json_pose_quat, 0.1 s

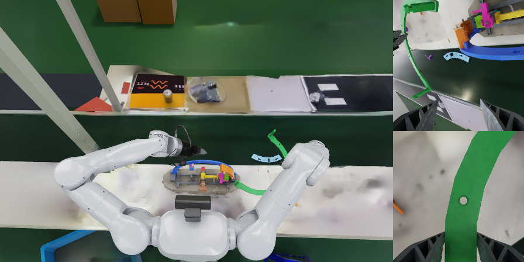R 314 -448 175, -8 22 -97, 50 85 15, 26. L 371 -20 351, 22 -71 -67, 32 70 -63, 39. Camera -124 -32 1317, 53 4 -85, 3 -100 -2
{"right": {"position": [0.314, -0.448, 0.175], "rotation": [0.069, -0.251, -0.961, -0.097], "gripper": 0.026}, "left": {"position": [0.371, -0.020, 0.351], "rotation": [0.165, 0.110, 0.908, -0.369], "gripper": 0.039}}

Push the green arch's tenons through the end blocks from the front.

{"right": {"position": [0.318, -0.440, 0.186], "rotation": [0.069, -0.272, -0.954, -0.106], "gripper": 0.000}, "left": {"position": [0.375, -0.024, 0.354], "rotation": [0.162, 0.099, 0.900, -0.393], "gripper": 0.040}}
